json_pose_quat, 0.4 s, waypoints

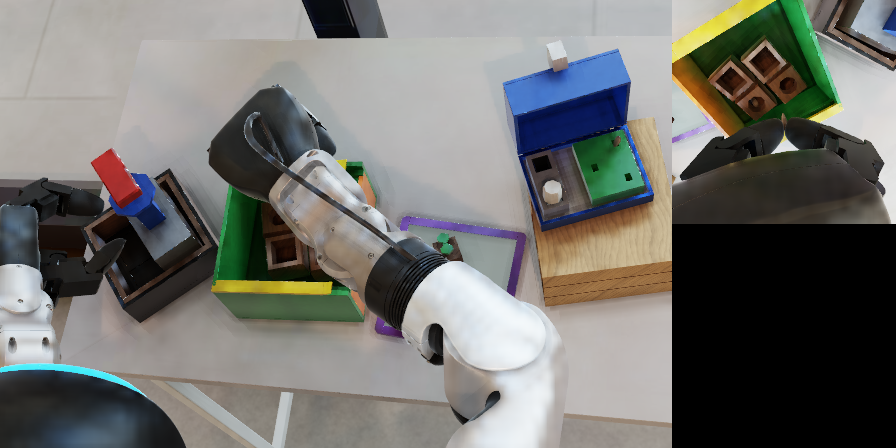R 376 72 113, 17 11 -98, 44 88 18, 2, tips -19 85 124, -17 92 119, -51 43 53. L 336 242 94, 55 -61 -57, 78 63 7, 36, tips 20 58 127, 16 96 125, 47 33 51. Camera 1 -199 854, 40 25 -88, 12 -97 -23
{"right": {"position": [0.376, 0.072, 0.113], "rotation": [0.071, 0.233, 0.967, 0.076], "gripper": 0.002, "thumb": [-0.019, 0.085, 0.124], "index": [-0.017, 0.092, 0.119], "middle": [-0.051, 0.043, 0.053]}, "left": {"position": [0.336, 0.242, 0.094], "rotation": [0.432, 0.396, 0.792, -0.172], "gripper": 0.036, "thumb": [0.020, 0.058, 0.127], "index": [0.016, 0.096, 0.125], "middle": [0.047, 0.033, 0.051]}}

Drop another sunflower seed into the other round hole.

{"right": {"position": [0.379, 0.090, 0.085], "rotation": [0.109, 0.242, 0.961, 0.076], "gripper": 0.000}, "left": {"rotation": [0.431, 0.397, 0.792, -0.171], "gripper": 0.041, "index": [0.016, 0.095, 0.125]}}
